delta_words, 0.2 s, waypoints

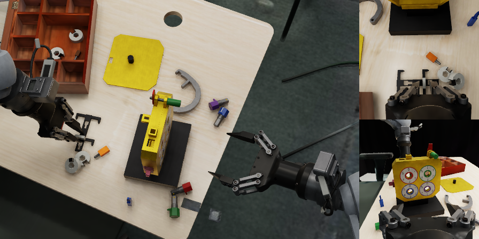R 81 898 304, -84 36 41, 44 0 90, 90. L -227 998 377, 37 92 -8, -20 0 -98, 21. Camera 1015, 0 92 39, 100 0 0

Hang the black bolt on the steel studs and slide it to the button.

L right 1 down 3 tipaway 0 close 1
